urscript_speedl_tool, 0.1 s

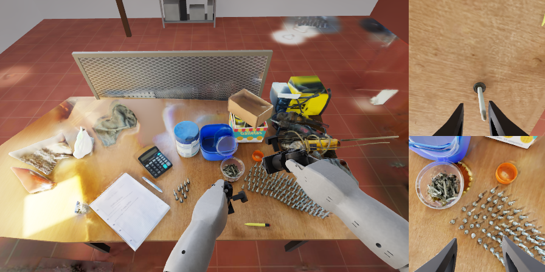R 264 734 456, -17 85 50, 95 0 31, 46. L 78 911 321, 9 100 2, 26 -1 -96, 25. Base. Camera 965, -1 77 64, 100 1 0

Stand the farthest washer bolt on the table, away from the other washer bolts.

speedl(in_tool([0.000, 0.000, 0.000, 0.00, 0.00, 0.00]), a=5) # right
rq_move(123) # right
speedl(in_tool([-0.007, 0.008, -0.017, -0.06, -0.04, -0.03]), a=5) # left
rq_move(181) # left
set_base([0.000, 0.000, 0.00])
